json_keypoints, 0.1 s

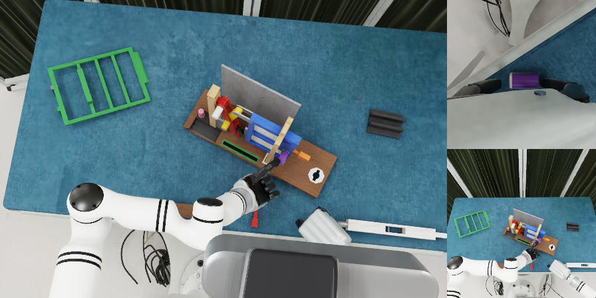R 246 -215 22, 8 -5 -100, 56 83 1, 45, tips -9 69 134, -8 135 140, -15 90 84, -33 89 79, -52 94 76. L 392 -97 136, 76 -65 0, 0 0 -100, 25, tips -7 69 135, -5 117 141, 6 84 87, 23 85 82, 42 91 79. Camera 202 15 1118, 21 2 -98, 10 -99 0
{"right": {"points": [236.3, -209.2, 141.0, 227.9, -241.8, 21.4, 264.0, -187.9, 21.7], "thumb": [-8.9, 69.0, 133.8], "index": [-8.3, 134.6, 140.1], "middle": [-14.6, 89.6, 84.0], "ring": [-32.6, 89.0, 79.4], "little": [-51.7, 94.3, 76.5]}, "left": {"points": [301.1, -18.8, 136.1, 392.2, -96.8, 113.8, 392.1, -97.0, 158.4], "thumb": [-7.3, 69.0, 134.7], "index": [-5.1, 117.1, 141.4], "middle": [5.5, 83.8, 86.6], "ring": [23.4, 85.1, 81.9], "little": [41.8, 91.1, 78.9]}}

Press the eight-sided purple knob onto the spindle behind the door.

{"right": {"points": [236.9, -210.2, 135.0, 227.5, -244.9, 15.3, 266.1, -186.8, 15.8], "thumb": [-8.9, 69.4, 133.8], "index": [-8.3, 134.3, 140.0], "middle": [-14.6, 89.6, 84.1], "ring": [-32.6, 89.0, 79.3]}, "left": {"points": [303.9, -24.1, 137.7, 394.9, -102.4, 112.7, 394.8, -102.3, 163.3], "thumb": [-7.3, 69.1, 134.7], "index": [-5.1, 116.9, 141.3]}}
